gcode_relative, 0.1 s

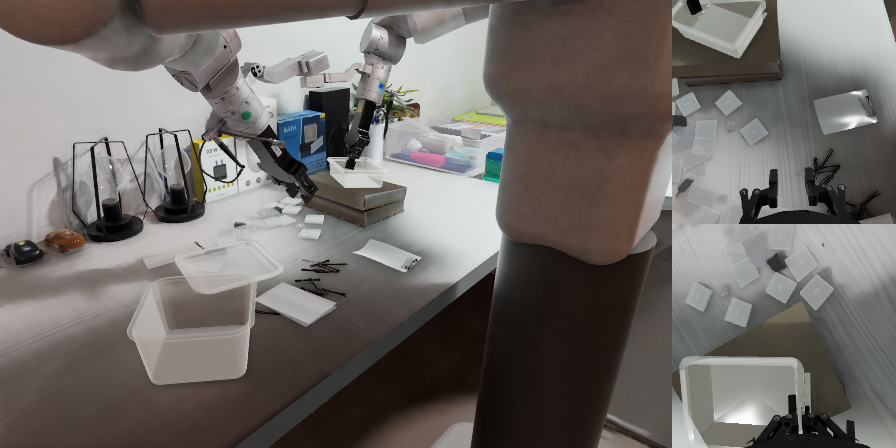R 490 -142 80, 2 39 -92, 86 -48 -18, 3. L 364 123 116, -2 -57 -82, -100 5 -1, 27. Camera -161 605 361, 62 -68 -39, -73 -68 0

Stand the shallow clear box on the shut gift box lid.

T1 G91 G1 X0.0 Y0.0 Z0.0 A0.3 B0.0 C0.0 S35.9
T2 G91 G1 X0.0 Y0.0 Z0.0 A0.0 B0.0 C0.0 S28.1
